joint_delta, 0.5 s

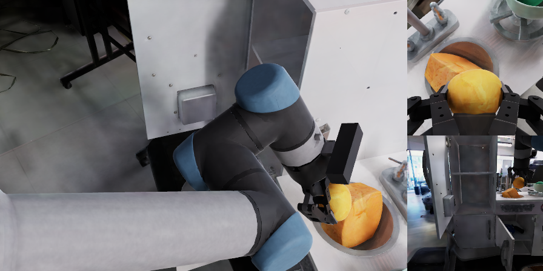R joints -186 -64 95 -147 -106 49, 719 -10 176, 40 -31 -86, -82 -55 -18, 53. Camera 303 -251 807, 36 57 -74, 85 -53 0

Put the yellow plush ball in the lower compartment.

R534470605359458392460
